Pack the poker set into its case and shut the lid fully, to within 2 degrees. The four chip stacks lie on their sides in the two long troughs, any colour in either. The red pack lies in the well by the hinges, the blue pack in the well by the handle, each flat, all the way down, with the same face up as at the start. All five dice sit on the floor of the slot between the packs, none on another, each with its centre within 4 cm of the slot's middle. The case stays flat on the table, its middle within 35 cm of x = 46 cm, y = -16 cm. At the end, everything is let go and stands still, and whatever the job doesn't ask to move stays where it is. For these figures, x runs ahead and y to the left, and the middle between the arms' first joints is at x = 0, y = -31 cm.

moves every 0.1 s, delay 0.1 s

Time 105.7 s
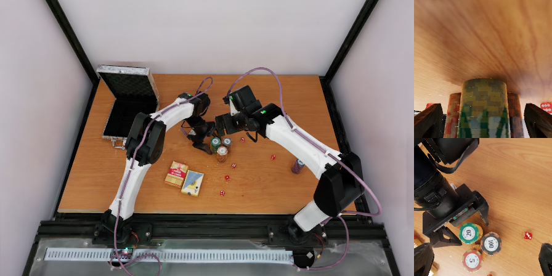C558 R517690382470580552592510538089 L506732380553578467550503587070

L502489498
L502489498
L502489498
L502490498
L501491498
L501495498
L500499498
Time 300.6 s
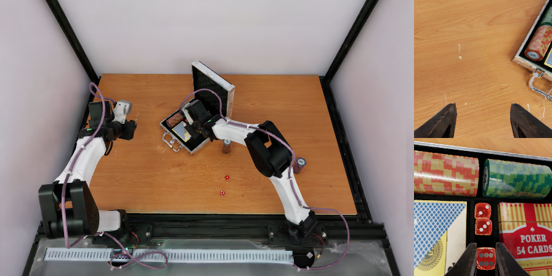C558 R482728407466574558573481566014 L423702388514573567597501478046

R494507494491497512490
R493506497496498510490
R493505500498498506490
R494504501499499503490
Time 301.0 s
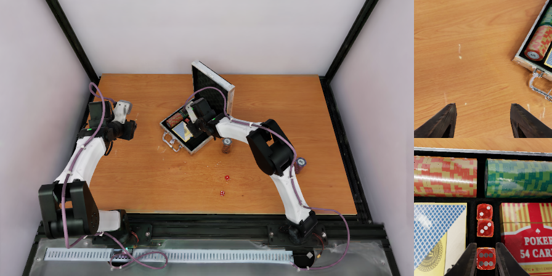C558 R481729408459573554573492567014 L423702388514573567597501478046

R496504501498499502490
R497504500497499502490
R498504500497499501490
R498505499497499501490
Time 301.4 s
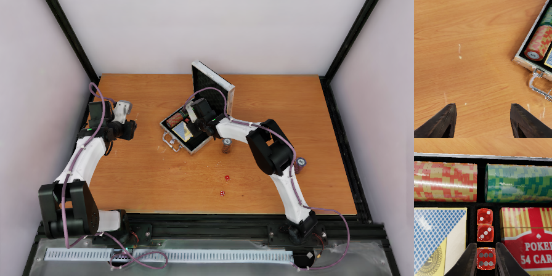C558 R481729409457572555573492568014 L423702388514573567597501478046

R498504499497499501490
R498504499497499500490
R498504498497499500490
R498504498497500500490
R498504499497500500490
R498505498497499500490
R498504498497499500490
R498504498497499500490
R498504498497499500490
R498504498497499500490
R498504498497499500490
R498504498497499500490
R498505498497499500490
R499504498497500500514
R500504497497500500509
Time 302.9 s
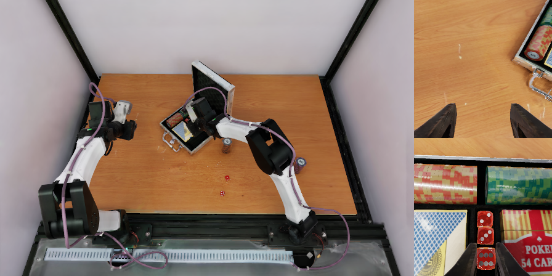C558 R480729409456571555573493568015 L423702388514573567597501478046

R500504497497500500507
R500505496497500500500
R500505496497500499500
R500505497
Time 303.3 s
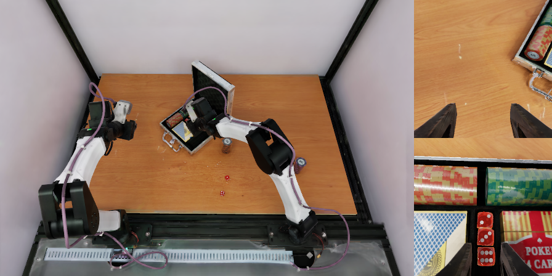C558 R480729409456571554573493568023 L423702388514573567597501478046

R500504497
R500488495497499499500
R500471492497498499500
R506458480497490499500
R511445469498482499500
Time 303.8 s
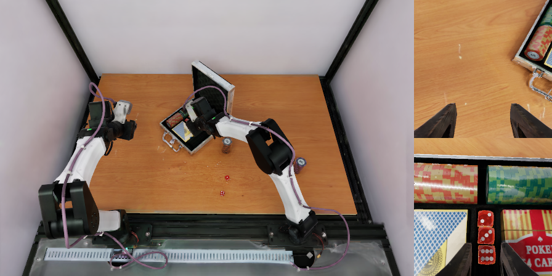C558 R481729409457573552572494569023 L423702388514573567597501478046

R516442460499478501507
R519445454500476502507
R517458455500477502505
R518474452499477501505
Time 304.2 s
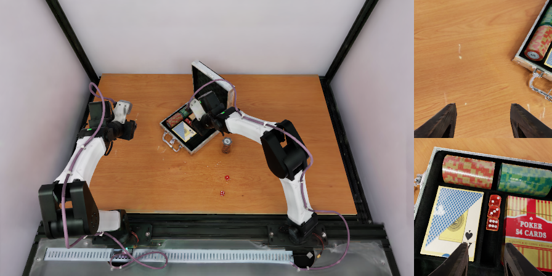C558 R486717400449575543560495580029 L423702388514573567597501478046

R519484451499477500505
R519486452499478500500
R519482453500477501500
R518480453501477503500
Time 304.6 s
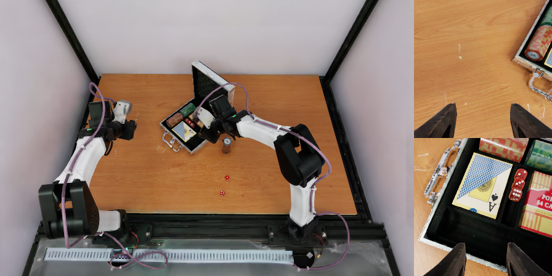C558 R493717388444577530544497590033 L423702388514573567597501478046

R518482453501478503500
R520486451500477503500
R519488450500476502500
R519490452500477502500
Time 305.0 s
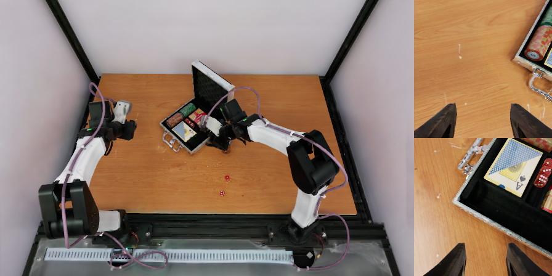C558 R500716377440577519527497596033 L423702388514573567597501478046

R520493450499477502500
R521494448499476503500
R520496449498478503500
R520499449498477503500
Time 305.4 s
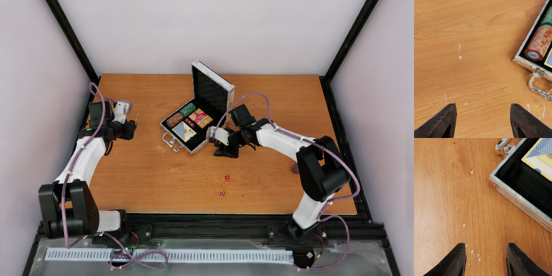C558 R507717366438578507509498600033 L423702388514573567597501478046

R518501451498478503500
R517503454498479503500
R513501461498483503500
R509502469498485503500
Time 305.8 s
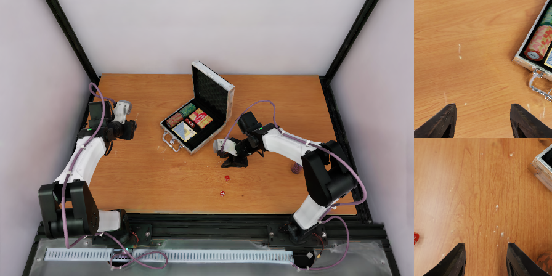C558 R513720356438578495491499600033 L423702388514573567597501478046

R505502475499487503500
R504503478498488503500
R504505480497490503500
R504506481496492503500
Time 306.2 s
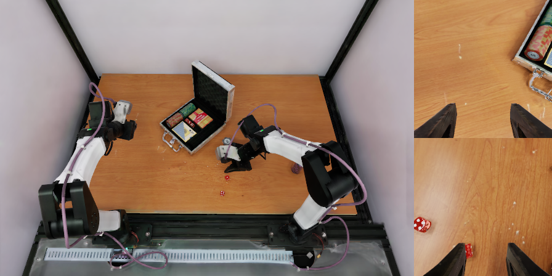C558 R515722353439578490480497598033 L423702388514573567597501478046

R504508481495493502500
R503508480494493502500
R502507482495493502500
R502506482494494502500
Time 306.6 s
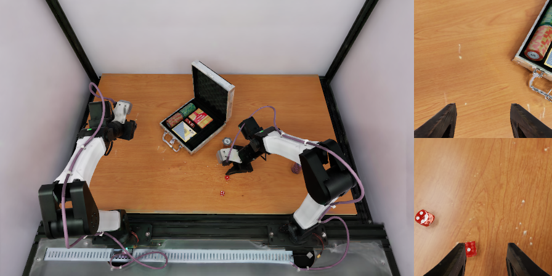C558 R516725351439579487475497597033 L423702388514573567597501478046

R502503483494495502500
R502501484494497502500
R501499485494498502500
R501498485494498502500
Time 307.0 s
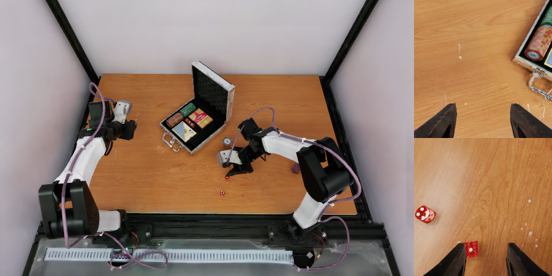C558 R516726351440579485472497596033 L423702388514573567597501478046

R501498485494498502500
R501498485494498502500
R501498485494499502500
R501498485494499502500
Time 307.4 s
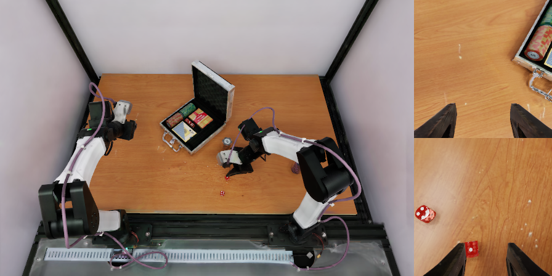C558 R516727351440579485472496596033 L423702388514573567597501478046

R501498485494499502500
R501498485494499502500
R500497485494499502500
R501497485494499502500
R501497486494499502500
R500497486494499502500
R500497486494499502500
R500497486494499502500
R500497486494499502500
R500497486494499502500
R501498487495499502500
R501498489496499502500
R500497494
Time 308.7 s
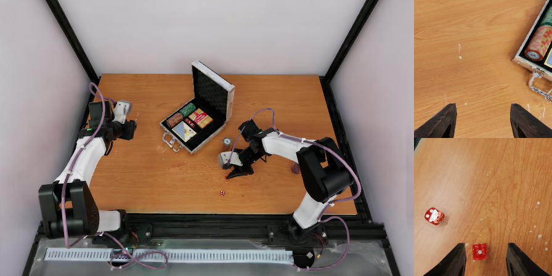C558 R516727348439577481471500596033 L423702388514573567597501478046

R500496497
R500496499
R500496499
R500497500
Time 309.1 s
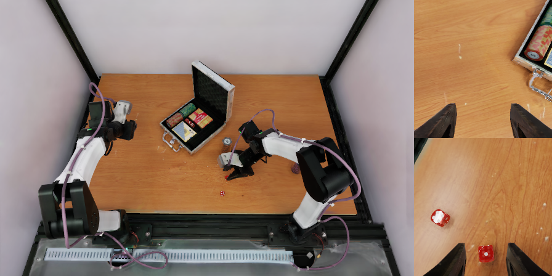C558 R516727347439577480471502596033 L423702388514573567597501478046

R500501500501495500500
R500506500501491500500
R500505500501491501500
R498506503501493501500
R497502505503494502500
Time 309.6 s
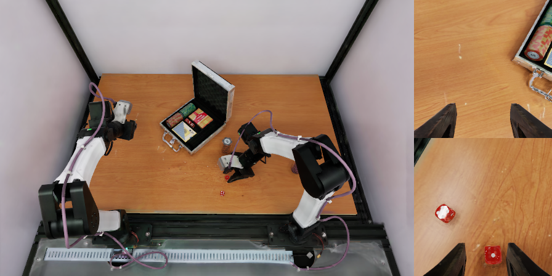C558 R517730345441577475465504594033 L423702388514573567597501478046

R496502507503495502500
R496503507503496502500
R496504508503497502500
R497505507503498501500
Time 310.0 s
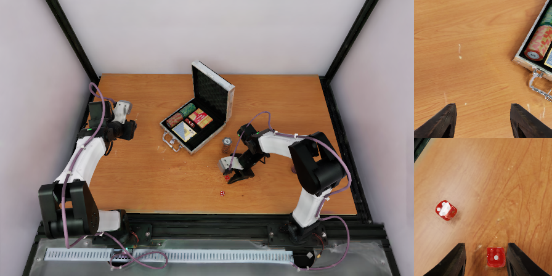C558 R517732345442577472461504592033 L423702388514573567597501478046

R497503508503499502500
R496500509504499502500
R496499508504499502500
R496499508503499502500
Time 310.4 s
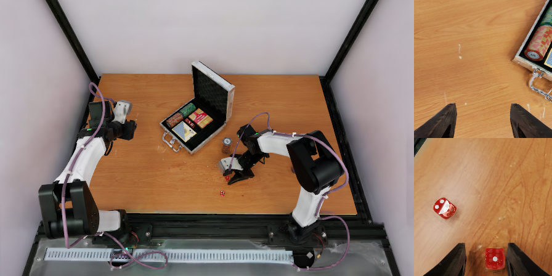C558 R517733345442577472461504592034 L423702388514573567597501478046

R497499507503500502500
R497499507503500501500
R497498507503500502500
R497498507503500501500
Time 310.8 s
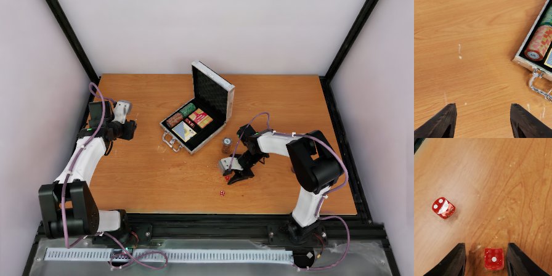C558 R517733345442577472460504592034 L423702388514573567597501478046

R497498507503500501500
R497498507503500501500
R497498507503500501500
R497498507503500501500
R497498506
R497498506
R498498505
R498498504
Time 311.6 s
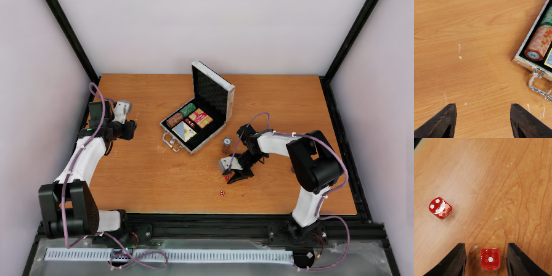C558 R517733346442577473460502592034 L423702388514573567597501478046

R498498504
R498498504
R498498504
R498498504
R498498504
R499498503
R499499502
hold
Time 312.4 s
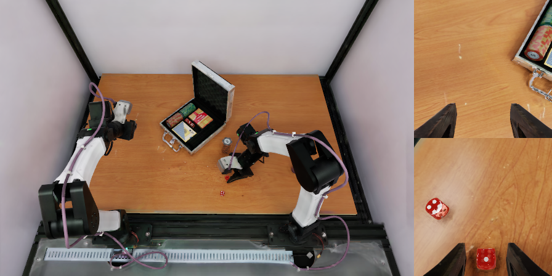C558 R516733347441576474460501592034 L423702388514573567597501478046

hold
hold
R500500501500500500473
R500500500500500500473
R500500500500500500484
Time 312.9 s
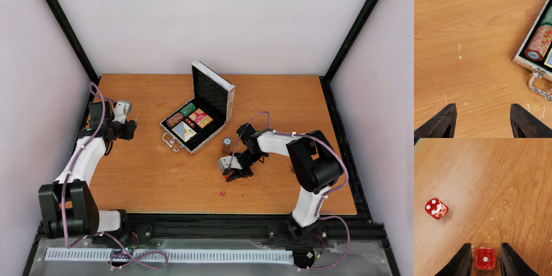C558 R516733347441576474460501592019 L423702388514573567597501478046

R500500500500500500493
R500500500500500500493
R500500500500500500493
R498486502500502500490
R496472504501504500490
R487465511503511499490
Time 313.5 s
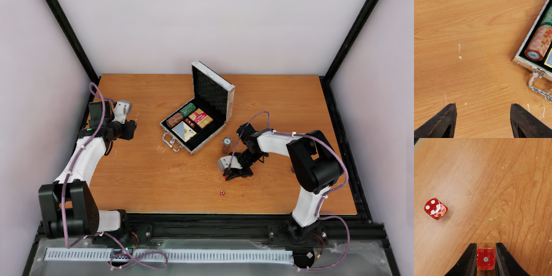C558 R516732347441576474461501592014 L423702388514573567597501478046

R480461516504518499490
R472469522505523498490
R466479528505526497490
R474488525505521497490
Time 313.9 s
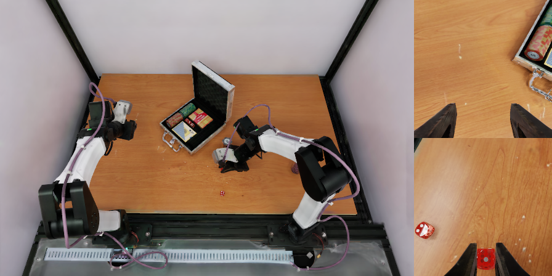C558 R510723351438577485473497596014 L423702388514573567597501478046

R474491531506523498490
R473492536507525498490
R478493531507520499490
R475493537508522499490
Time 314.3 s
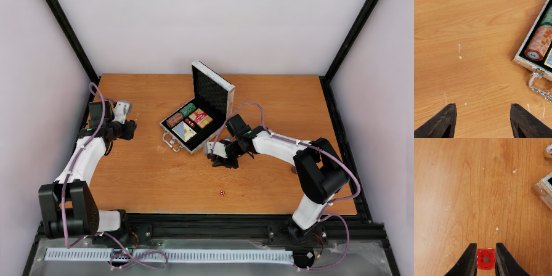C558 R502721358439579499492495600014 L423702388514573567597501478046

R477496541507524499490
R481497535506520499490
R481495540508521499490
R483494543509524499490
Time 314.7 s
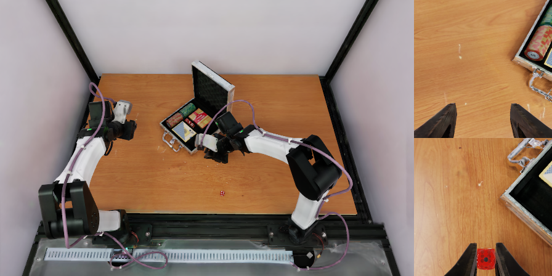C558 R496721366441580512509491599014 L423702388514573567597501478046

R486493538508520499490
R486493541509521499490
R488493545509523499490
R490493539508519500490
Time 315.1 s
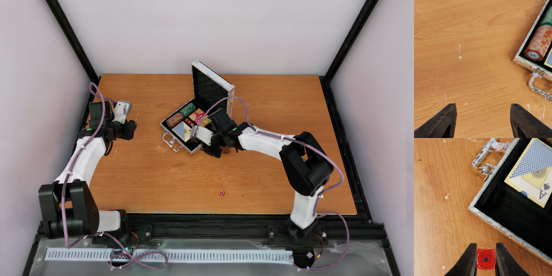C558 R493720375446580526525486596014 L423702388514573567597501478046

R490492542509521500490
R493492543509523499490
R493491538509520500490
R493493538509520500490
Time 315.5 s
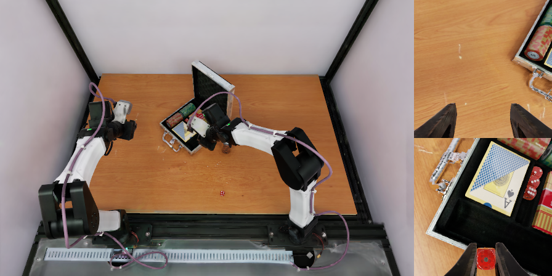C558 R490720386453580538541482589014 L423702388514573567597501478046

R496495534508519500490
R494494535508518500490
R495494529508515500490
R496496524507514500490
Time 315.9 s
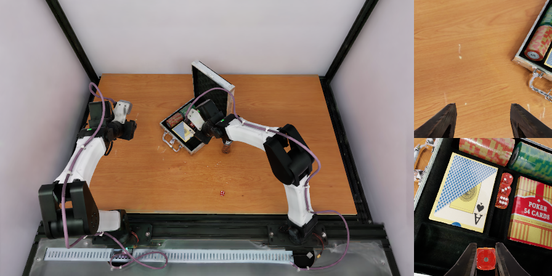C558 R489720395460578547554478582014 L423702388514573567597501478046

R497498520507513499490
R496498519507512500490
R496499516507511500490
R496498516507510500490
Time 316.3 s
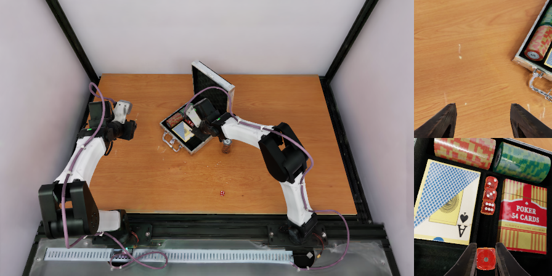C558 R488722399465578552560476576014 L423702388514573567597501478046

R495496517507510500490
R494494517508510501490
R495494515507509501490
R496494512507507501490
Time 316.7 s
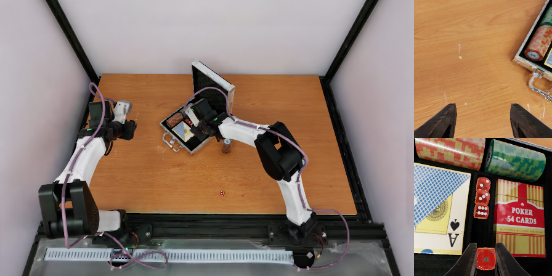C558 R488724401470578555565474572014 L423702388514573567597501478046

R496492510507506501490
R496491509506505501490
R496491508506504501490
R495491507506503501490
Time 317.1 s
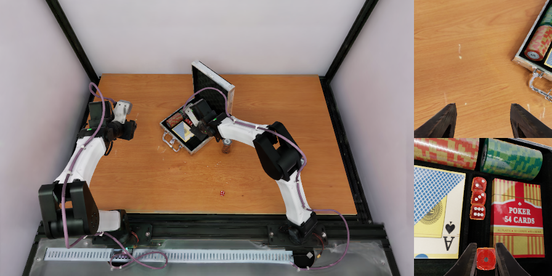C558 R488724402471577556566474570014 L423702388514573567597501478046

R496492507506503501490
R496492507506503501490
R496492507506503501490
R496492507506503501490
R496492506506503501490
R496493506505503501490
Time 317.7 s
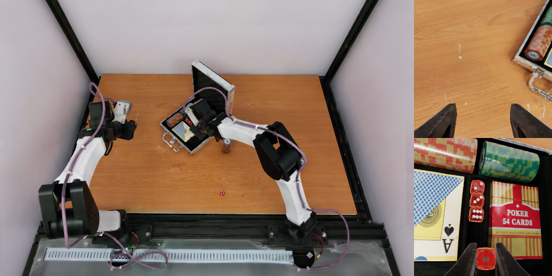C558 R488724403471577558567473569014 L423702388514573567597501478046

R497495504503502500490
R499497503502502500490
R499498503
R500498502
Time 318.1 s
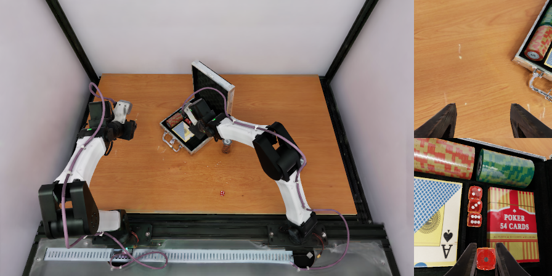C558 R487723404471575559568472568014 L423702388514573567597501478046

R499498502
R499498502
R499498502
R499498502
R499498502
R499498502
R499499501
hold
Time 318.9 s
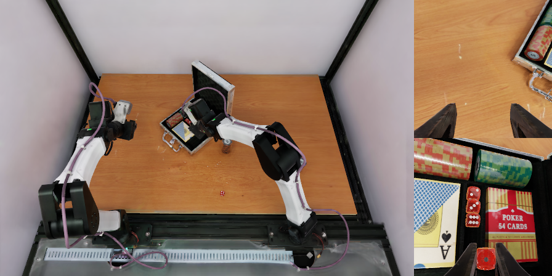C558 R487722404472575560568471567014 L423702388514573567597501478046

hold
hold
hold
R497503500
R496505500
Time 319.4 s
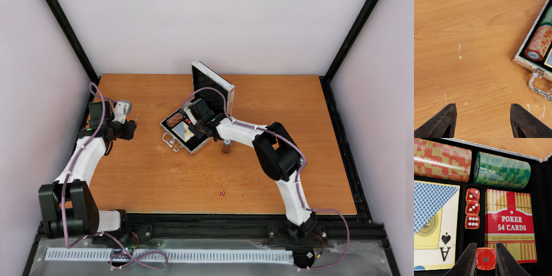C558 R487722404472574561569471567014 L423702388514573567597501478046

R495506500500501500490
R496506501
R497505501
R498504502
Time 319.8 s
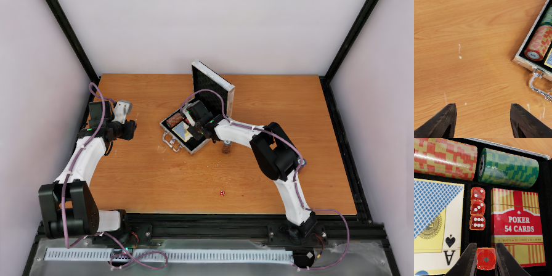C558 R486725404473575561569471567014 L423702388514573567597501478046

R498504502
R499505501
R499504500
R500502500
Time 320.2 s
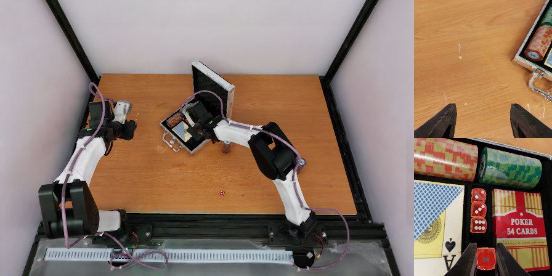C558 R485726404473574561569471566014 L423702388514573567597501478046

hold
R501502499
R501502499
R501502499
R501502499
R501502499
R501502499
R501502499
R501502499
R501502499
R501502499
R501502499
R501502499
R501502499
R501502499
R501502499
R501502499
R501502499
R501502499
R501502499
R501502499
R501501499
R501502499
R501503498501500500490
R500504498
R497505495500500502490
